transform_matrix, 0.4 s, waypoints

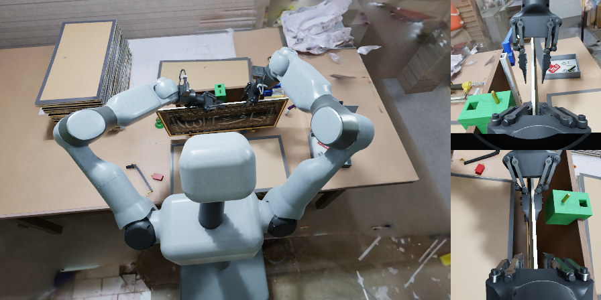R 507 -160 318, 16 41 -90, 98 1 19, 33. L 507 -97 312, 11 -85 -52, -98 -2 -18, 10. Camera -193 -37 1215, 47 -3 -88, -9 -100 -1
right matrix: -0.089 0.983 0.164 0.507 0.911 0.013 0.413 -0.160 0.404 0.186 -0.896 0.318; gripper: 0.033
left matrix: -0.146 -0.983 0.109 0.507 -0.530 -0.015 -0.848 -0.097 0.835 -0.182 -0.519 0.312; gripper: 0.010

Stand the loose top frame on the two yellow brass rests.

right matrix: -0.087 0.982 0.166 0.507 0.911 0.011 0.413 -0.162 0.404 0.187 -0.895 0.317; gripper: 0.029
left gripper: 0.000
